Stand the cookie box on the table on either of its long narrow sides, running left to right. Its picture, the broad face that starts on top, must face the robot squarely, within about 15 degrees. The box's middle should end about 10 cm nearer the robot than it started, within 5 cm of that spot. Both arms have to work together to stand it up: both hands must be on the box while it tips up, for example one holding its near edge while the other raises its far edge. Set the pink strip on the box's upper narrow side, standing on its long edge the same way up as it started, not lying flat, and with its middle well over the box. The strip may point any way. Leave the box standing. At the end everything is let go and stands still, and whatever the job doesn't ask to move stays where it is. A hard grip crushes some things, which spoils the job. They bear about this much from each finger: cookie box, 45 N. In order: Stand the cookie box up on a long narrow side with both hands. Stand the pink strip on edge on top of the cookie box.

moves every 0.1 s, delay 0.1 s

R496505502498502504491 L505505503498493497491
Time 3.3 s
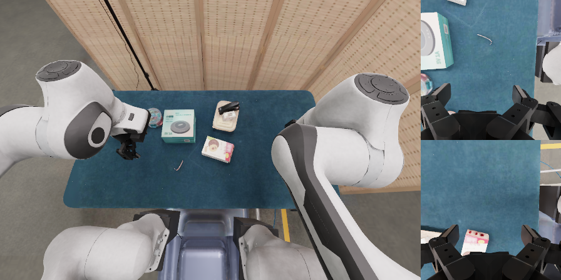C569 R561631292502600503492503400085e548548174 L434636300502600494491495401085e424547187

R493511504496504508491 L510509505497485494491
R489518508494504510485 L516515510496482493484
R488520511494504509490 L519517512496482494490
R485521511495504509484 L522519512496483494484
R486521509495504509491 L521519513496483493491
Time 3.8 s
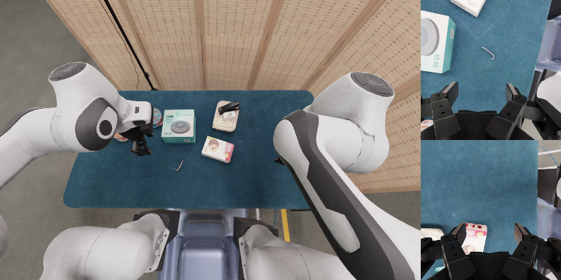C569 R556639295487599494485492401064e551544184 L442643303515598490520487403064e425544195

R486521509496504509484 L520519512496483493484
R486521510495504509491 L520519511496483493490
R486521510495504510484 L521519512496482494484
R487522510495504510491 L521519512496482494491
R488522510496504509484 L521520511496483494484
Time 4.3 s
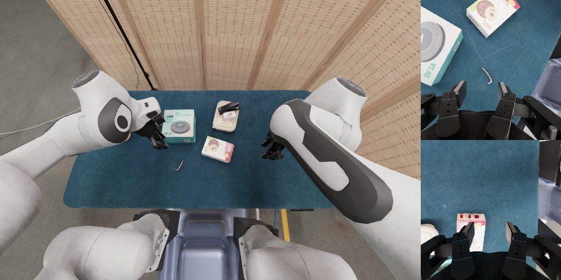C569 R549650298470594487479480404038e553541199 L452653309530595490548476416039e426541207

R487522509495504509491 L521520511497483493490
R486521510495504509484 L520521511497482493484
R487521510495504510491 L520521511497482493491
R487522509495504509485 L520522510496483493484
R487523509495504509491 L520521510496483494490
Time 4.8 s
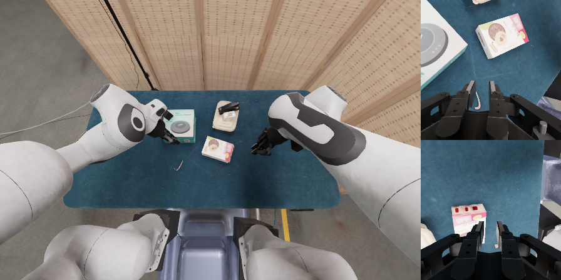C569 R542662302454587481476468408016e555541216 L462663314544590496569464437017e428540219

R488523509495504509485 L519522510496483494484
R488522509496504510491 L519522511497482494491
R489522508495504510493 L519523510497482493493
R488522508495505510500 L518523510497482493500
R488523508495504509500 L518523509497483493500
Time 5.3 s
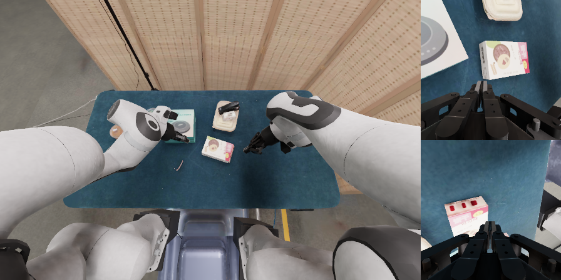C569 R536674305439576478475455414002e555544233 L471674318554584506580451465001e431541231

R489524507496504509500 L517524510497483493500
R494513504497502506499 L510515506498490496499
R495512504498502505499 L508513506499491497499
R495511504497503505499 L507511506498489496499
R493516503497503506499 L510517504498489496499
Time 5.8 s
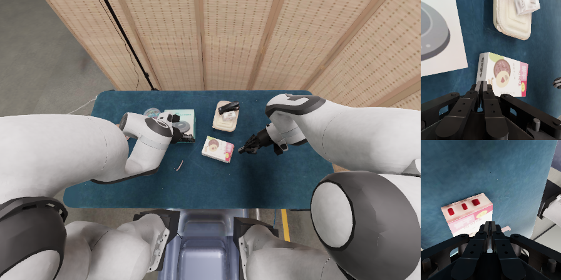C569 R532682307429567478476448418002e556549245 L477682321559579515581443486001e434543241

R497512502498501504499 L507512502499495498499
R497506503499501503499 L504507504500496499499
R497503502499501503499 L502507502499495498499
R497508501498502503499 L503510501499494498499
R498509501499501503499 L504509502499495498499
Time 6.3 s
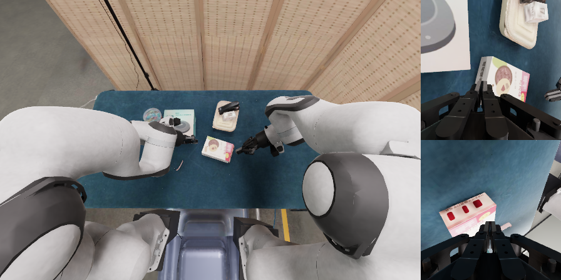C569 R531687308425562477477443421002e556552252 L479687322560578519579439496001e436545247

R498506502499501503499 L503507502499495499499
R497505502499501503499 L503508502499496499499
R498507502499501503499 L503508501499496499499
R498505502 L503505501
R499502501 L501502501
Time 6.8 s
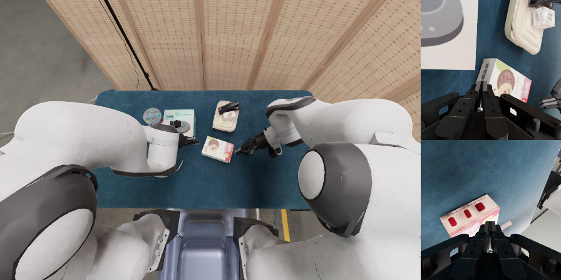C569 R530690308422559478478441422002e557555256 L480690322560577522578438503001e438546250

hold
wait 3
R498512501 L503513501
R496522501500501500499 L505523502
R496526502 L506525502500501500499
R496520502 L505517502
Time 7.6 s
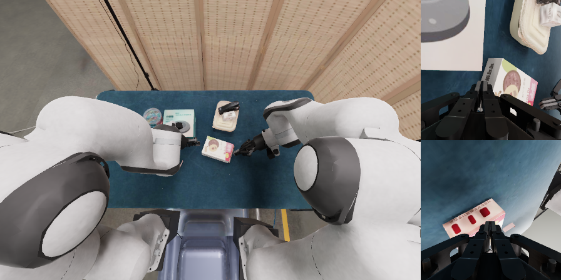C569 R528697308422558478478441423002e557558260 L482698323560577522578438503001e440549256

R498512504 L503511500
R498512502 L503512498
R498510501 L503509500
R496505502 L505502501
R494500504 L506499499
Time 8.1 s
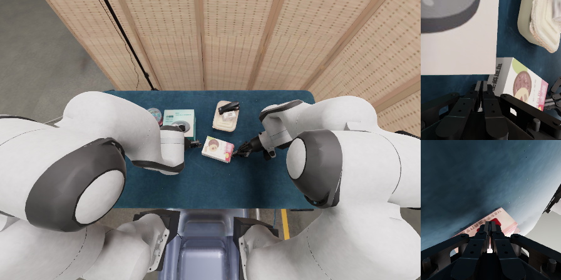C569 R527701308422558478478441422002e557562264 L483702323560577522578438502001e441552261

R493500504 L508499497
R493500503 L507499497
R492500503 L508499497
R493500503 L508499497
R493500503 L508499497
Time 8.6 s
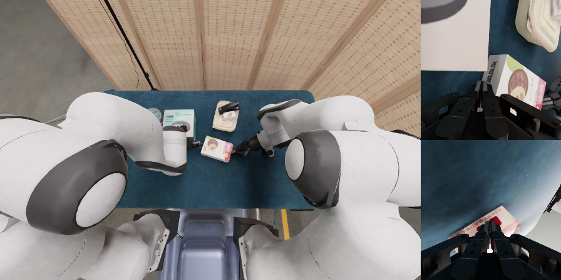C569 R525701309422558478478441422002e556562264 L485702322560577523579438503001e442552261

R493500503 L508499497
R493500503 L508499497
R493500503 L508499497
R493500502 L508499497
R493500502 L508499497
R493500502 L508499497
R493500502 L508499497
R493497502502499500499 L508496496503505499499
R492495502505498500499 L508493494506508499499
R492492500509496501499 L508490492509512500499
R492490498511495501499 L509489490511515500499
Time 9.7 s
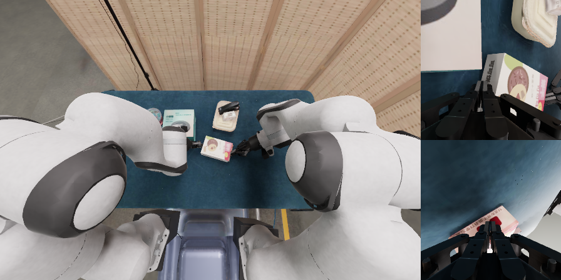C569 R525700310423560479479446419002e556560263 L484701322560577523580440493001e442552260

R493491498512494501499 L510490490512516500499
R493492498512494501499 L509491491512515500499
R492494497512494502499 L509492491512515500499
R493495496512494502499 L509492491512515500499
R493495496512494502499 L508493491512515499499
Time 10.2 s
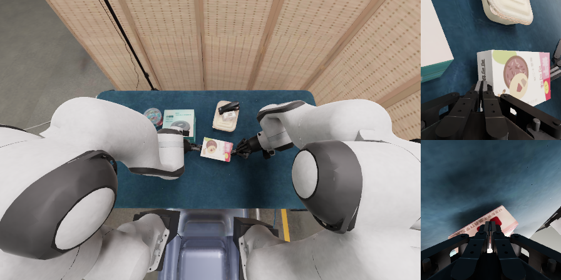C569 R525697308424564485490467406002e556555256 L485698318563574523575450456001e441549256

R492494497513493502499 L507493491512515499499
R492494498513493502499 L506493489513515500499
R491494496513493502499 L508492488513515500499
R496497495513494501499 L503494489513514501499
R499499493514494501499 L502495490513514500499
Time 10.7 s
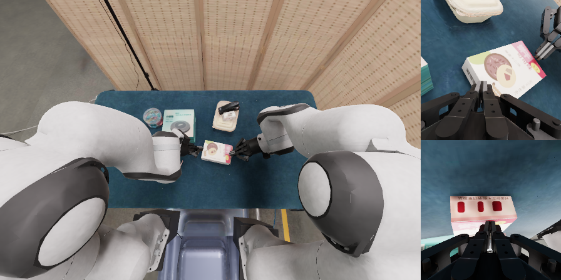C569 R523694307424564490502487401002e555552252 L485695315567570523562464430001e439548253

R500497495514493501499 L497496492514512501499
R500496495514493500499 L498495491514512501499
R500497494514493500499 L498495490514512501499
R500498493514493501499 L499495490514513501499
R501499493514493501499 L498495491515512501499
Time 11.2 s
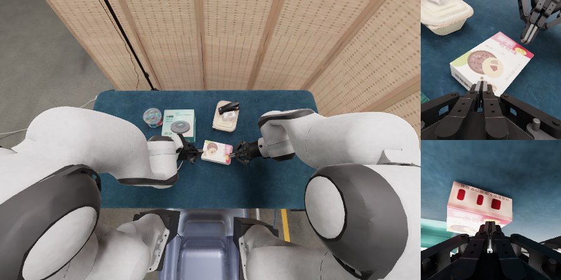C569 R523693304424565497517515403002e555550247 L485693310571566523540489409001e438546250

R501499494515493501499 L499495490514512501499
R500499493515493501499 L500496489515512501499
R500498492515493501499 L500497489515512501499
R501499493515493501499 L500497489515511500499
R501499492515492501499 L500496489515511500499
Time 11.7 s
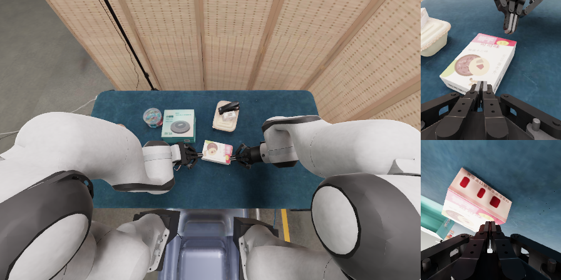C569 R524692301423563504529541414002e556548244 L485692305575562524519515403001e437545248

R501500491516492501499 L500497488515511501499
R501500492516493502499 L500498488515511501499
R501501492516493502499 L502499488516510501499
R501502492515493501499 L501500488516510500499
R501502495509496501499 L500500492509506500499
